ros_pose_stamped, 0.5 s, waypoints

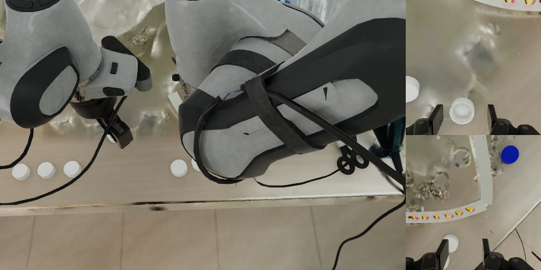R 290 26 87, 0 0 -100, -78 -63 0, 45. L 367 237 17, -1 1 -100, -77 -64 0, 58. Camera -17 8 700, 47 7 -88, -3 -99 -10
right_pose: {position: {x: 0.2901, y: 0.0255, z: 0.0866}, orientation: {x: -0.902, y: 0.431, z: 0.001, w: 0.000}}
right_gripper: {position: 0.0452}
left_pose: {position: {x: 0.3672, y: 0.2365, z: 0.0174}, orientation: {x: -0.905, y: 0.425, z: 0.005, w: 0.002}}
left_gripper: {position: 0.0577}

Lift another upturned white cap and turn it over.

right_pose: {position: {x: 0.2895, y: 0.0254, z: 0.0871}, orientation: {x: -0.902, y: 0.431, z: 0.003, w: -0.002}}
right_gripper: {position: 0.0456}
left_pose: {position: {x: 0.3696, y: 0.2379, z: 0.0168}, orientation: {x: -0.908, y: 0.419, z: 0.003, w: 0.003}}
left_gripper: {position: 0.0582}
